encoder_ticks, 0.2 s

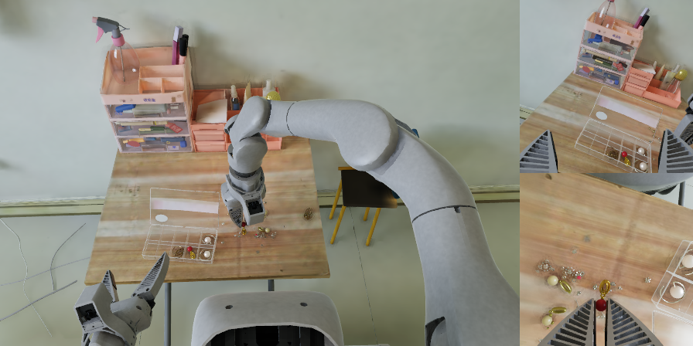R joints 54 2 -135 -60 -7 44 36, 540 41 45, 11 6 -99, -28 96 3, 11. L joints 125 -17 -8 -165 -17 25 -12, 345 257 172, 93 0 -35, 11 -94 31, 119. Camera -123 5 995, 66 -1 -75, -3 -100 -1
2662,2070,516,1361,1963,2546,2460,11,3465,1860,1951,172,1854,2328,1909,119

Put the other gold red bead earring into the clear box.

2662,2085,577,1337,2111,2419,2594,6,3465,1860,1951,172,1854,2328,1909,119
